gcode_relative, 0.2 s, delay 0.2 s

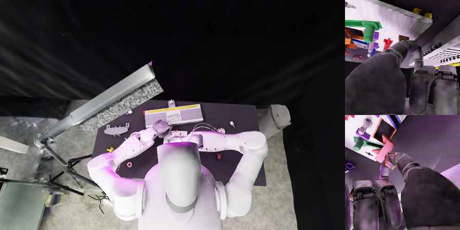R 311 31 78, 20 12 -97, -10 -99 -14, 10, tips -40 -86 194, -40 -103 194, -26 -79 97, -5 -80 91, 14 -85 82. L 441 62 38, 13 -35 -93, 89 -37 27, 0, tips -35 98 185, -37 105 187, -22 83 95, -3 85 90, 15 90 78. Camera 7 29 1301, 40 1 -91, 1 -100 -1

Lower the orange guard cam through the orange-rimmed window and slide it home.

T1 G91 G1 X0.0 Y0.0 Z0.0 A0.0 B0.0 C0.0 S0.0
